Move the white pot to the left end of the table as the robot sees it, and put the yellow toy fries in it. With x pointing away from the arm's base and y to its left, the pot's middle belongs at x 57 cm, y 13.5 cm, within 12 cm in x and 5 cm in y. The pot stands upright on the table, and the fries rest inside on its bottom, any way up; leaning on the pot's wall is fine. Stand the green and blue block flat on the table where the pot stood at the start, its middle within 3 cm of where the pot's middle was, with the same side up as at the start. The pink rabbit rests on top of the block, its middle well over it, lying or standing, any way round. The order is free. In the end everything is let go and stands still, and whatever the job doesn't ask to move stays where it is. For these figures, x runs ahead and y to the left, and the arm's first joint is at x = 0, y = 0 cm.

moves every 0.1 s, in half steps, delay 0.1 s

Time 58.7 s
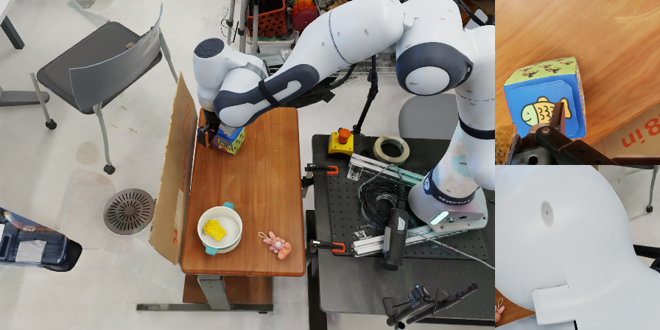C559 R482746421501600498441499419088e586628393

R534514586504474501500
R523520554504480501500
R511520525503486502500
R503516510503490502500
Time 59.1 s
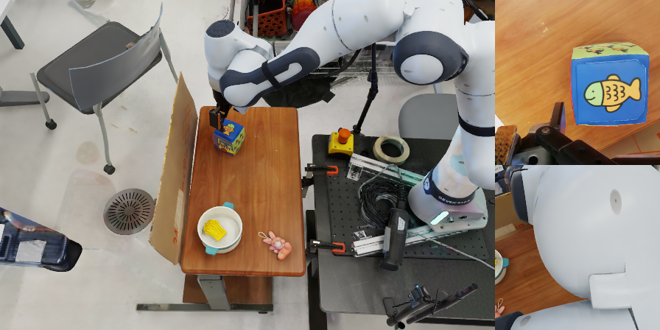C559 R487747435501600498450499414088e587628398

R500512507505492504500
R498508506505492504500
R498508506505494504500
R498508506505494504500
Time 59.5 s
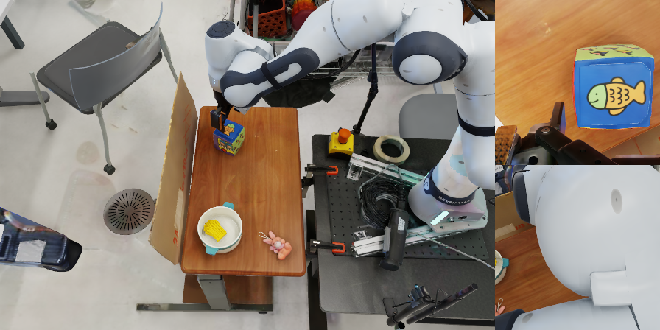C559 R488747435501600498451499413088e587628399

R501506506503494502500
R502504504
R502502504
hold
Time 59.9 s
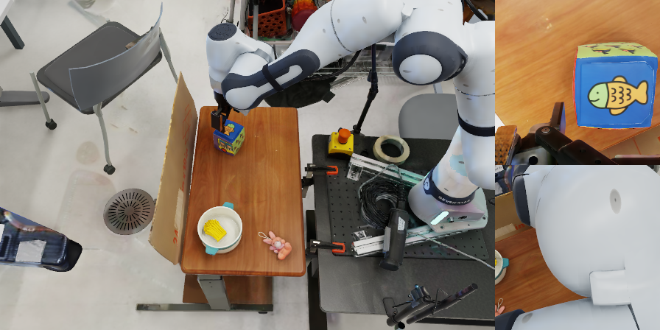C559 R487748436500600499453500412088e587628399

hold
hold
hold
hold
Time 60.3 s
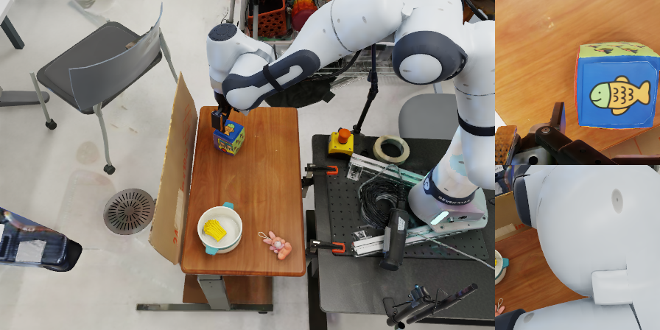C559 R488749436500600500453500411088e587628399

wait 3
R496514499
R492530501500502500500
R489560502
R488584503
